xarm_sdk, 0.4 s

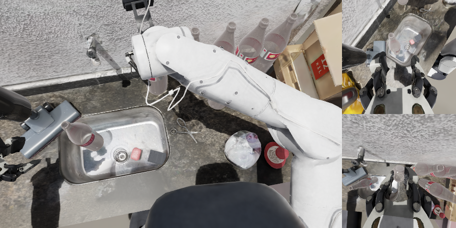R 575 46 513, 67 12 -73, 17 -98 0, 26. L 323 417 392, 47 -60 -64, -79 -62 0, 62. Camera 190 30 1053, 30 -3 -95, -10 -99 0
right.set_servo_cartesian([575.0, 46.5, 513.1, 179.9, -42.8, 10.0])
right.set_gripper_position(185)
left.set_servo_cartesian([322.9, 417.2, 392.1, 180.0, -49.9, -51.9])
left.set_gripper_position(442)

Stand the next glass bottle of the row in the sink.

right.set_servo_cartesian([562.9, 72.3, 510.6, 178.6, -42.8, 16.7])
right.set_gripper_position(0)
left.set_gripper_position(453)
